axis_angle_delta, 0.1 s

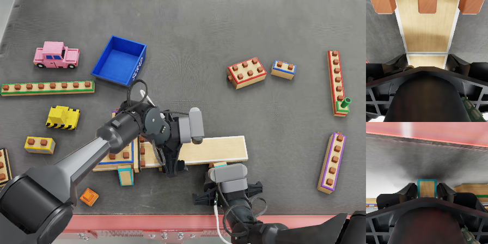R 270 -131 19, 78 14 -61, -16 99 2, 31. L 329 -37 38, 3 -39 -92, 100 5 1, 63. Camera -6 -4 840, 46 -5 -88, -4 -100 3

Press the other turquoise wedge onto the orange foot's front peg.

right position: 0.1 0.0 0.0; rotation: -0.80 0.30 0.52 0.9; gripper: 0.0
left position: -0.2 0.2 -0.7; rotation: 0.76 0.51 -0.40 1.0; gripper: 2.2
